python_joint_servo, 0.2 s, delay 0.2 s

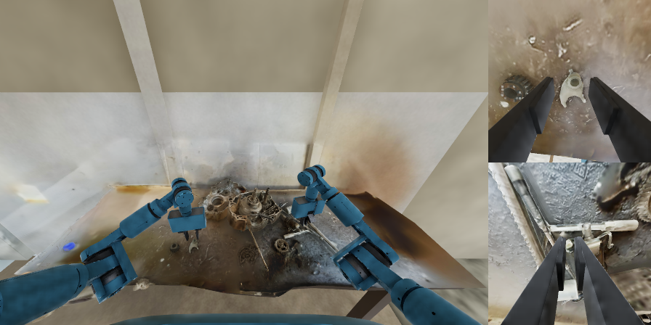R joints 153 -94 55 59 32 -115 22, 565 -288 66, 0 0 -100, -23 97 0, 9. L joints -130 -86 142 -93 -36 113 -69, 503 243 46, -1 0 -100, 18 -98 0, 38. Torso joints 330. Base. Camera 53 2 697, 87 0 -49, 0 -100 0
right.servo_j([2.674, -1.648, 0.966, 1.036, 0.560, -2.007, 0.384])
right.gripper.move(0.009)
left.servo_j([-2.261, -1.501, 2.477, -1.623, -0.622, 1.978, -1.206])
left.gripper.move(0.038)
torso.move(0.330)
base.move(0.000, 0.000, 0.000)

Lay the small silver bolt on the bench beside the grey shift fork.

right.servo_j([2.671, -1.628, 0.958, 1.126, 0.599, -2.068, 0.278])
right.gripper.move(0.002)
left.servo_j([-2.274, -1.502, 2.467, -1.645, -0.636, 1.999, -1.215])
left.gripper.move(0.021)
base.move(0.000, 0.000, -0.001)
